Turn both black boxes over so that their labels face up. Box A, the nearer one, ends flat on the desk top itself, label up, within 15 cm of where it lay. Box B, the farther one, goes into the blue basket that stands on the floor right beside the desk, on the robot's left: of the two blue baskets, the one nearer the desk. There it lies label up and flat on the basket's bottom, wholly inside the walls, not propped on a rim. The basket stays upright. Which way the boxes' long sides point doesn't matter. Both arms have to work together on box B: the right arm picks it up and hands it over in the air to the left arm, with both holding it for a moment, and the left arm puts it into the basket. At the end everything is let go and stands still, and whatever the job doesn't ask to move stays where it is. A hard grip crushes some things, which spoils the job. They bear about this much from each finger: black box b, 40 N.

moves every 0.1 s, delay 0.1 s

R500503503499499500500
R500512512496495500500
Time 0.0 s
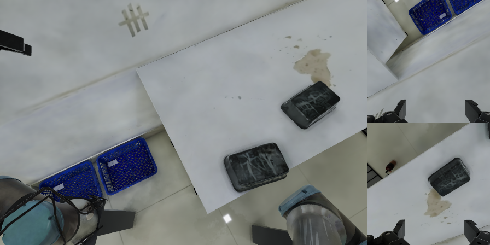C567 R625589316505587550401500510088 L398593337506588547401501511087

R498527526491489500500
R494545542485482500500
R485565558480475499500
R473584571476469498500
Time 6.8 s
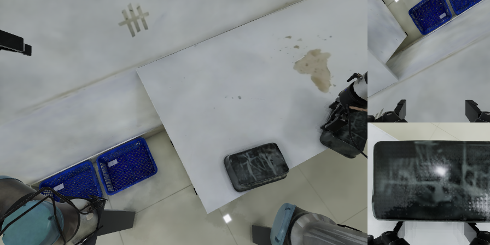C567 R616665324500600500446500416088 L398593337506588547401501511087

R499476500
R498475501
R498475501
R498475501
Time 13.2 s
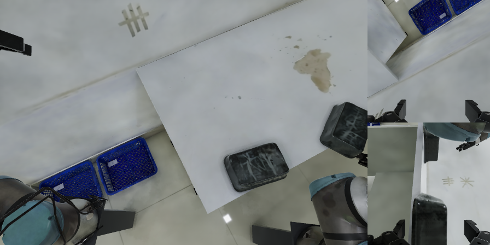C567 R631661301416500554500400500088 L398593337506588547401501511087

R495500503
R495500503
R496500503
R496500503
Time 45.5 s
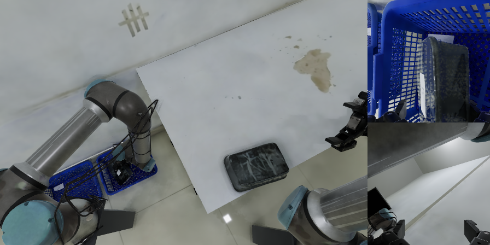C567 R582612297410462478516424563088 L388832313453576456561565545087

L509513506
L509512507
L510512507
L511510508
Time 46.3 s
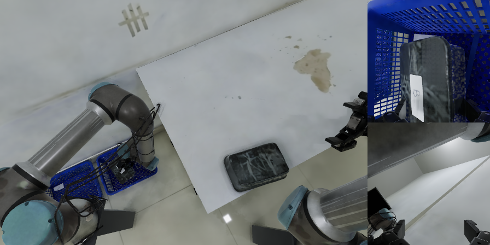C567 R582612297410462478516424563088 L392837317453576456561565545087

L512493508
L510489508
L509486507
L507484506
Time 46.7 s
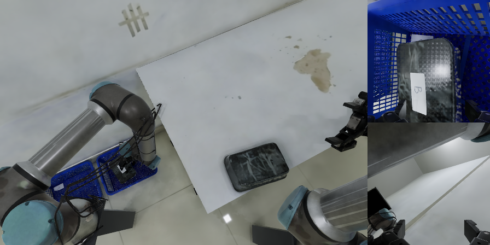C567 R582612297410462478516424563088 L395835319453576455561565545087

L506483505
L505483504
L505483504
L505482504
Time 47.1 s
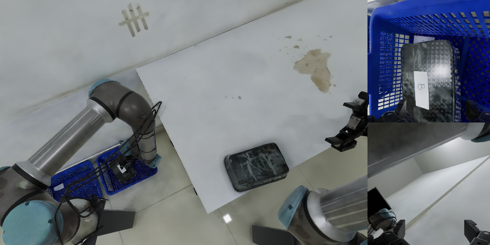C567 R582612297410462478516424563088 L396831319453576455561565545087

L505482504
L504481503
L503479503
L502478502
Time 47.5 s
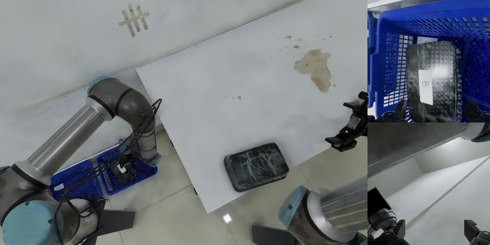C567 R582612297410462478516424563088 L397827320453576455561565545087

L501477502
L501477502
L501477502
L501477502
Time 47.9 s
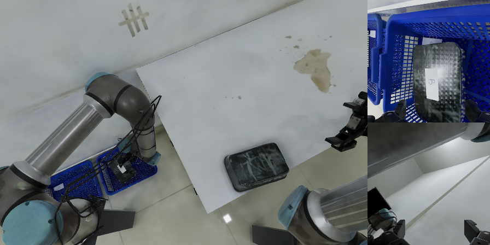C567 R582612297410462478516424563088 L397822320453576455561565545087

L501477502
L500477502
L500477503
L500477503
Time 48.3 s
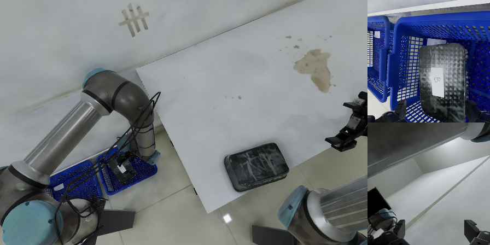C567 R582612297410462478516424563088 L397817320453576455561565545087

L500477503
L500476502
L500476502
L500482501
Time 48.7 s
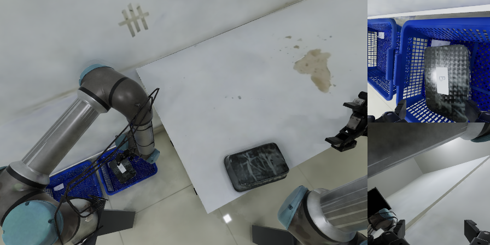C567 R582612297410462478516424563088 L397811321453576455561565545087

L500487501
L500492501
L500495501
L500497502
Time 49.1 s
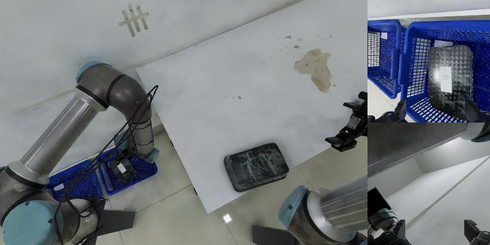C567 R582612297410462478516424563088 L397809321453576455561565545087

L500498502
hold
hold
hold
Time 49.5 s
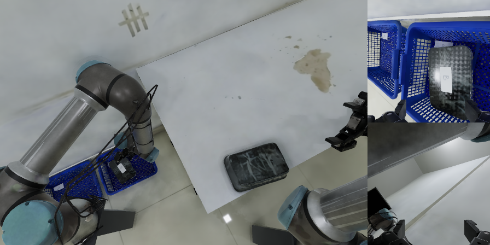C567 R582612297410462478516424564088 L397808321453576456561564545087

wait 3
R500495500
R500490500
R500486500
R500482500
R500481500
R500480500
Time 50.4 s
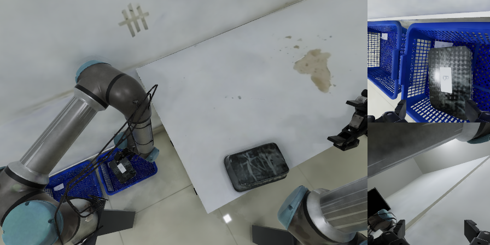C567 R582609297410462478516425564088 L397808321453576456561564545087

R500484500
R500489500
R501494500
R501497500
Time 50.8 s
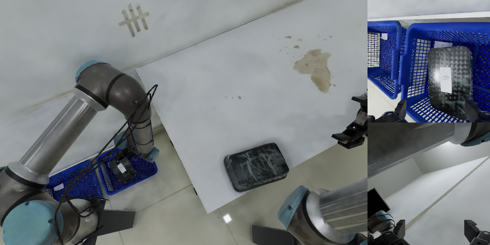C567 R582605297410462478516425564088 L397808321453576456561564545087

hold
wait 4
R495505500503499495500
R491509500506498490500
R487514501509497486500
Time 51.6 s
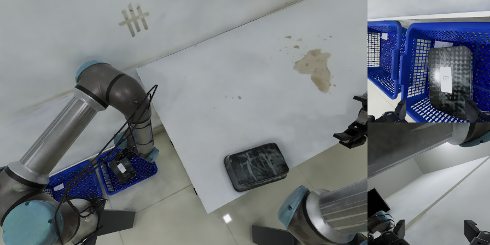C567 R582605297410464477515423563088 L396808321453576456561565545087

R484516501511496483500
R483518502512495481500
R482519502512495481500
R482519502513495480500
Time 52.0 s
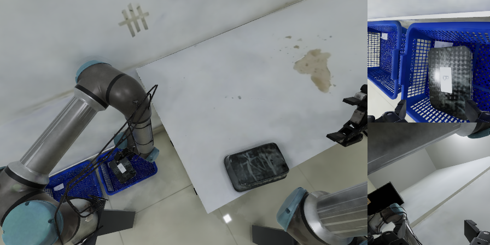C567 R578609297406480471501417556088 L396808321453576456561565545087

R482519502513495480500
R483519502513495480500
R483519502513495480500
R483519502513495480500
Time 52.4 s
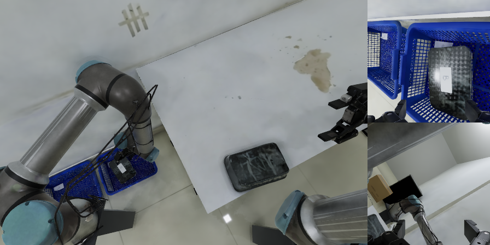C567 R574614297406499466484413546088 L396808321453576456561565545087

R483519502513495480500
R483519503513495480500
R483519503513495480500
R483519503513495480500
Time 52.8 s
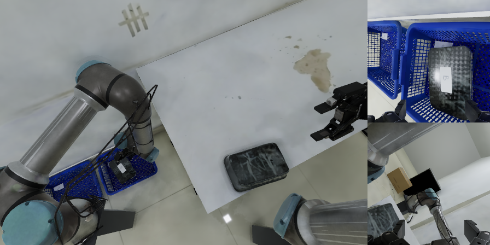C567 R570618298409518463468412536088 L396808321453576456561565545087

R483519503513495480500
R483519502513495481500
R482519502513495481500
R483519502513495481500
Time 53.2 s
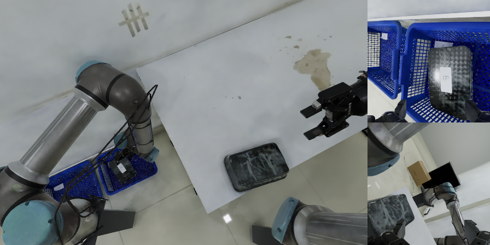C567 R566623298415537462452416525088 L396808321453576456561565545087

R483519502513495481500
R483519502513494480500
R483519502513494480500
R483519502513494480500
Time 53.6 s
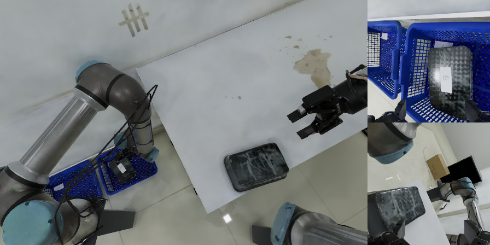C567 R562627299425554463438423513088 L396808321453576456561565545087

R483519502513495480500
R483519502513495480500
R483519502513495481500
R483518502513495481500
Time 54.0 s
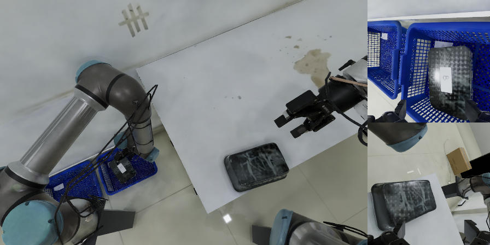C567 R558632299437570467425434503088 L396808321453576456561565545087

R483518503513495481500
R484518503513495481500
R484518503513495480500
R484518503513495480500
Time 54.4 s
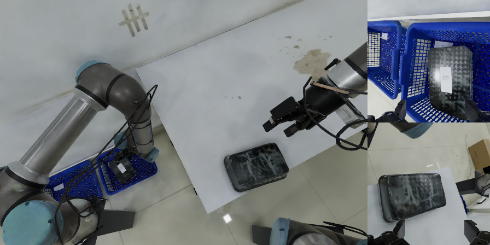C567 R554636300451583473415447493088 L396808321453576456561565545087

R484518502512495481500
R487514502509496485500
R488513501509496486500
R489513501508497487500
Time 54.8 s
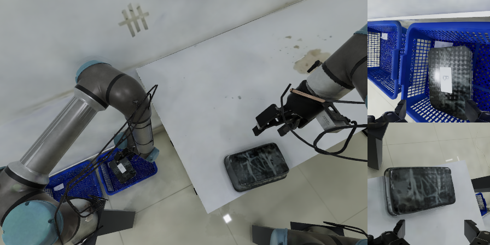C567 R551640301465591479409461485088 L396808321453576456561565545087

R489512501508497488500
R490512501508497488500
R490511501508497489500
R491510501507497489500
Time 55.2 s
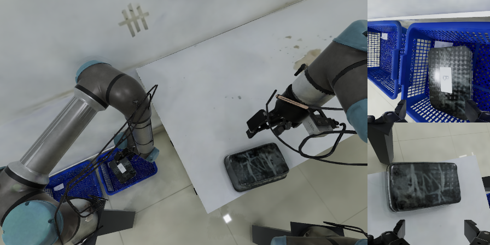C567 R548643301475596485406472480088 L396808321453576456561565545087

R491509501506497490500
R492509501506497491500
R493509501505498492500
R493509501505498493500
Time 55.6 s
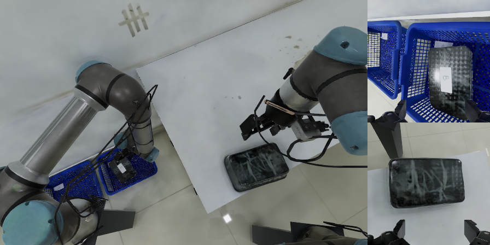C567 R547645302483598490405481477088 L396808321453576456561565545087

R494508501504498493500
R494507500504498494500
R495507500503498494500
R496506500503498495500
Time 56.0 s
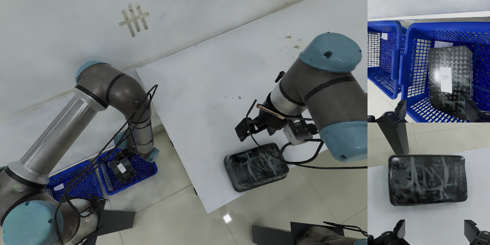C567 R545646302489599493404487475088 L396808321453576456561565545087

R496506500503499496500
R496505500502499496500
R496505500502499496500
R497505500502499496500
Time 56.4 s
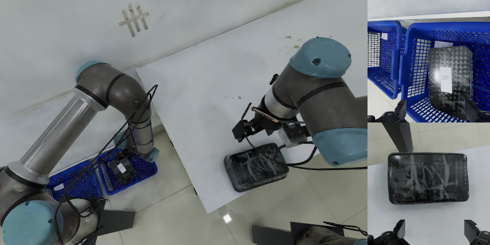C567 R544647302493600495404492474088 L396808321453576456561565545087

R497505500502499497500
R497505500502499497500
R497505499502499497500
R497505499502499497500
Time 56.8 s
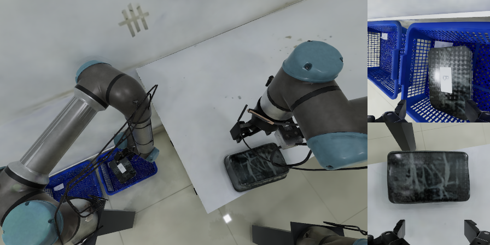C567 R544648302495600497404495473088 L396808321453576456561565545087

R497505499502499496500
R497505500502499496500
R496505500502499496500
R497504500501499497500
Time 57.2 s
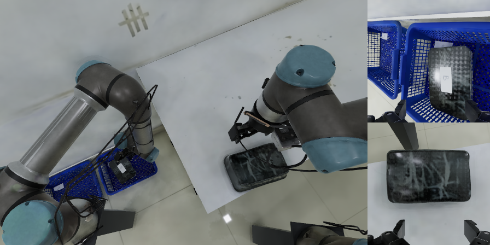C567 R543648302498600499404498472088 L396808321453576456561565545087

R497503500
R498503499
R499502499
hold
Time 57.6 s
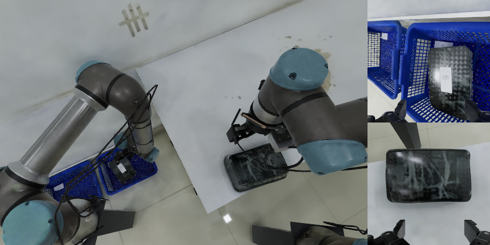C567 R543649302500600500404500472088 L396808321453576456561565545087

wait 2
R499507500
R499512500
R499517500
R499520500500499500500
R499522500
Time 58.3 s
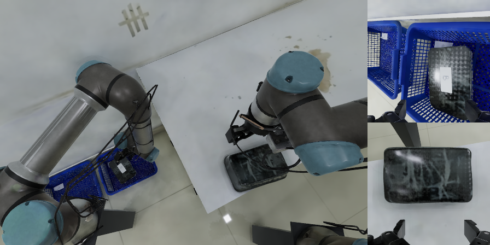C567 R542652302500600500404500472088 L396808321453576456561565545087

R499522500
R499523500
R500523500
R500523500
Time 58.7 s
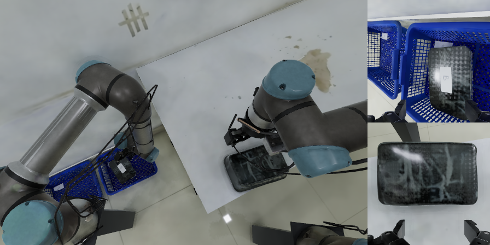C567 R542657302500600500404500471088 L396808321453576456561565545087

R500523500
R500523500
R500523500
R501522497
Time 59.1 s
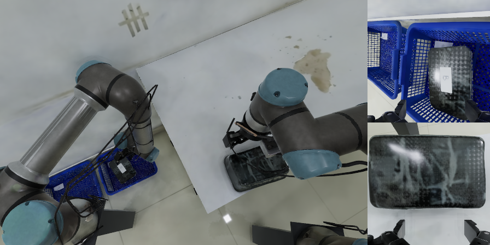C567 R542663302500600500404500471088 L396808321453576456561565545087

R502521494
R504515489
R505511485
R504506481500495500500
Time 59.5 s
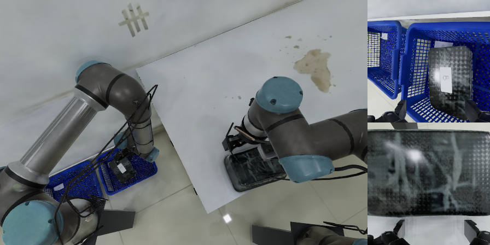C567 R542667301500600500404500471088 L396808321453576456561565545087

R503503479500491500500
R502501478500487500500
R501500477500485500500
R501500477500483500500
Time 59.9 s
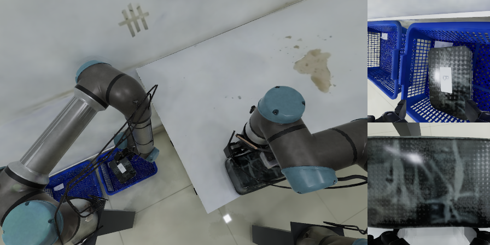C567 R543668296500600500407500464088 L396808321453576456561565545087

R502500477500483500500
R502500482500487500500
R502500483500487500500
R503500484500488500500
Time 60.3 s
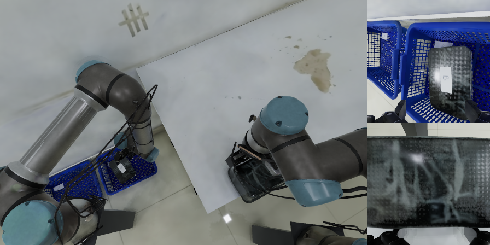C567 R543668291500600500412500452088 L396808321453576456561565545087

R503500486500489500500
R502494490500492500500
R500488494500494500500
R499483498500497500500
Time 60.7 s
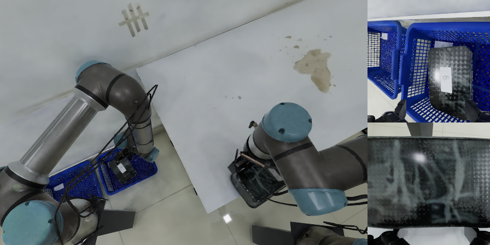C567 R544668288500600500416500445088 L396808321453576456561565545087

R498479501
R498476503
R498475503
R498481503
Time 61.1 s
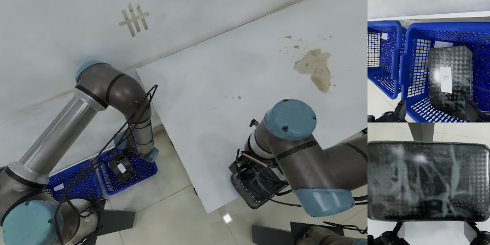C567 R543663288500600500417500444088 L396808321453576456561565545087

R499486502
R499492501
R500495501
R500497500
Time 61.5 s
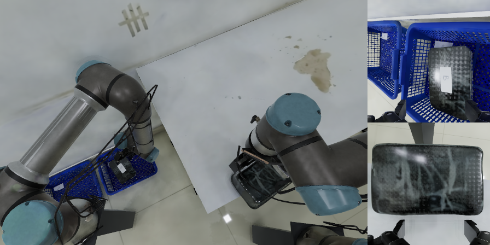C567 R543660289500600500417500444088 L396808321453576456561565545087

hold
hold
hold
hold
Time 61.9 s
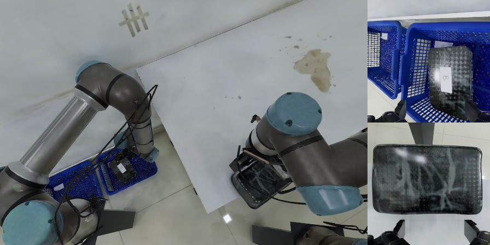C567 R543659289500600500417500444088 L396808321453576456561565545087

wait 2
R498498496
R495495492
R493492488
R491489485
R491488484
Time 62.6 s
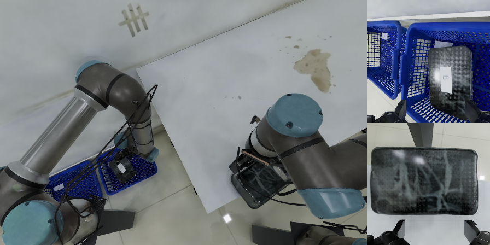C567 R542658287500600500417500444088 L396808321453576456561565545087

R490487483
R490487483
R490487483
R490487482
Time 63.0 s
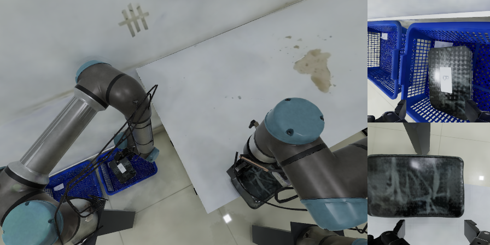C567 R540655283500600500417500444088 L396808321453576456561565545087

R490488482
R491488482504499496500
R492489482508498491500
R493490483513497485500
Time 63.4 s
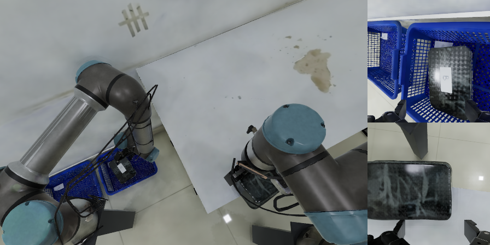C567 R537652278502600502417503444088 L396808321453576456561565545087

R494491483517496481500
R495493483520495479500
R496495482522495478500
R497497482522495477500
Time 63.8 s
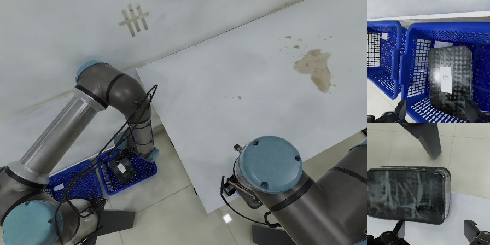C567 R536650274518597516421524443088 L396808321453576456561565545087

R498499481523495477500
R500501481523495476500
R501503482523495476500
R503506483523494476500
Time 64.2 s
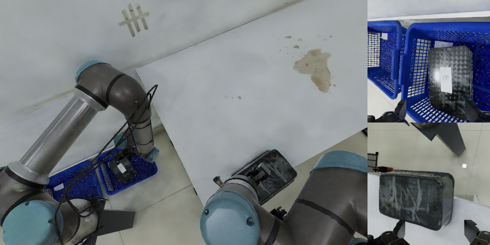C567 R536650269535587534431549447088 L396808321453576456561565545087

R504507484523494476500
R505509484523494476500
R506510485523494476500
R506511486523494476500
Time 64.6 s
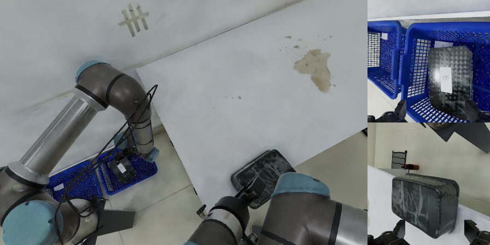C567 R538652265550570551445571456088 L396808321453576456561565545087

R506512486523494476500
R506512487523494476500
R507512487523494476500
R507512487522494476500
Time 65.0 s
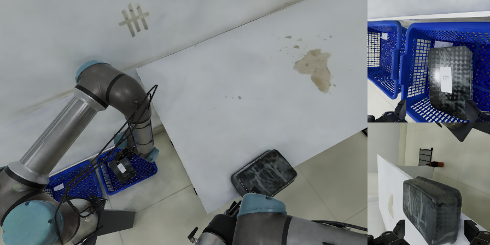C567 R540655262560548564463588469088 L396808321453576456561565545087

R507512487522494475500
R507512487522494475500
R507512488522494476500
R505509491517495481500
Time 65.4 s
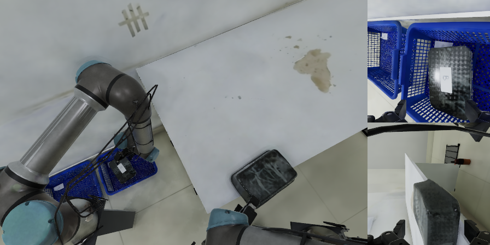C567 R542658259564522573483597485088 L396808321453576456561565545087

R507509494515496485500
R508508497512497487500
R509508499510498490500
R509506502507498493500
